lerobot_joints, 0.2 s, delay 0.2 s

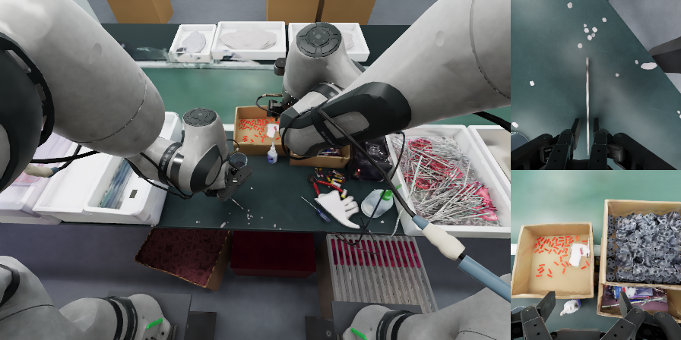R joints 44 6 -22 -136 -22 163 41, 558 -90 188, 41 0 -91, 0 -100 0, 86. L joints -37 16 10 -150 -11 165 113, 389 124 13, 0 0 -100, -76 65 0, 22. Camera 53 -13 702, 52 4 -85, 4 -100 -2
{"right_j1.pos": 43.9, "right_j2.pos": 6.2, "right_j3.pos": -22.4, "right_j4.pos": -136.0, "right_j5.pos": -21.9, "right_j6.pos": 163.0, "right_j7.pos": 41.3, "right_grip.pos": 96, "left_j1.pos": -37.4, "left_j2.pos": 15.9, "left_j3.pos": 10.1, "left_j4.pos": -149.5, "left_j5.pos": -10.9, "left_j6.pos": 165.0, "left_j7.pos": 112.8, "left_grip.pos": 25}

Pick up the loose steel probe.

{"right_j1.pos": 43.9, "right_j2.pos": 6.2, "right_j3.pos": -22.4, "right_j4.pos": -136.0, "right_j5.pos": -22.1, "right_j6.pos": 163.0, "right_j7.pos": 41.3, "right_grip.pos": 34, "left_j1.pos": -37.3, "left_j2.pos": 15.9, "left_j3.pos": 10.0, "left_j4.pos": -149.5, "left_j5.pos": -10.9, "left_j6.pos": 165.0, "left_j7.pos": 113.0, "left_grip.pos": 0}
